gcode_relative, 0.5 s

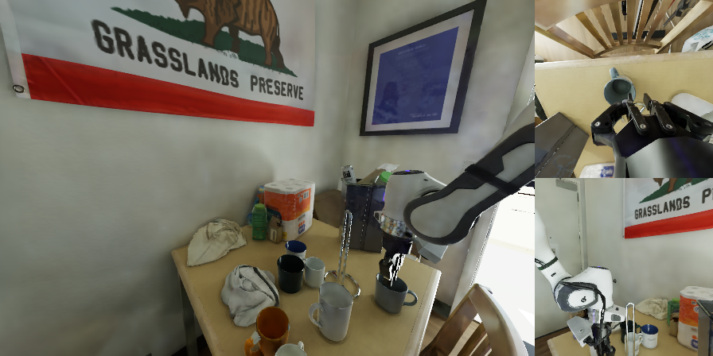R 463 -83 128, -1 -5 -100, 5 100 -5, 31. Camera 344 507 544, 77 -60 -21, -61 -79 1

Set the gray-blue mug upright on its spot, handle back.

G91 G1 X0.0 Y0.0 Z-0.1 A0.1 B0.0 C0.0 S30.8
